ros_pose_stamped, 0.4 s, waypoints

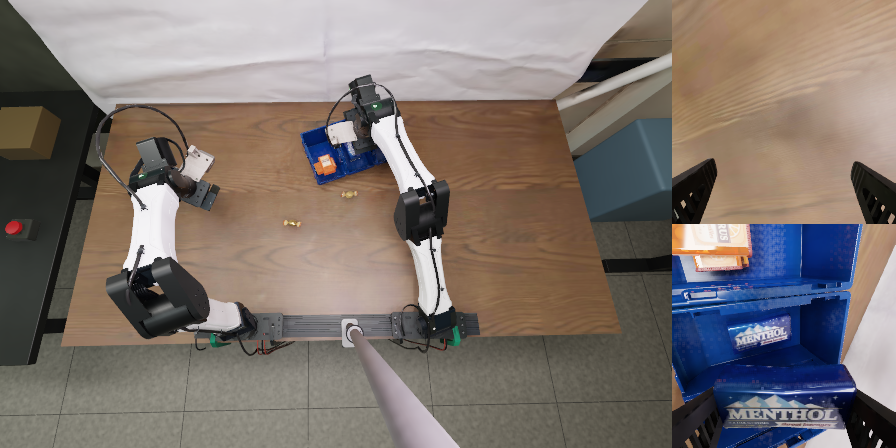R 549 -63 123, 39 16 -91, 86 28 42, 76. L 364 384 157, 38 15 -91, -35 -89 -29, 93. Camera 24 -4 913, 29 1 -96, -1 -100 -1
right_pose: {position: {x: 0.5495, y: -0.0626, z: 0.1227}, orientation: {x: 0.570, y: 0.792, z: 0.183, w: 0.117}}
right_gripper: {position: 0.0756}
left_pose: {position: {x: 0.3645, y: 0.3837, z: 0.1568}, orientation: {x: -0.956, y: 0.207, z: -0.175, w: 0.116}}
left_gripper: {position: 0.0931}

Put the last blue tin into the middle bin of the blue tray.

right_pose: {position: {x: 0.5582, y: -0.0521, z: 0.0786}, orientation: {x: 0.541, y: 0.815, z: 0.175, w: 0.112}}
right_gripper: {position: 0.0341}
left_pose: {position: {x: 0.3645, y: 0.3847, z: 0.1527}, orientation: {x: -0.957, y: 0.203, z: -0.175, w: 0.113}}
left_gripper: {position: 0.0938}
